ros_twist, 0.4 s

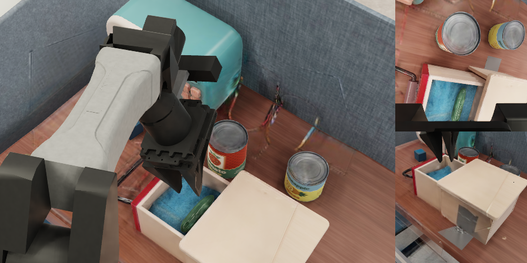R 277 71 123, 21 -30 -93, 29 -89 35, 29. Camera -11 -175 849, 43 34 -84, 62 -78 0

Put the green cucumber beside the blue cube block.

twist: {linear: {x: 0.001, y: -0.008, z: -0.033}, angular: {x: -0.11, y: -0.08, z: -0.41}}
gripper: {position: 0.030}
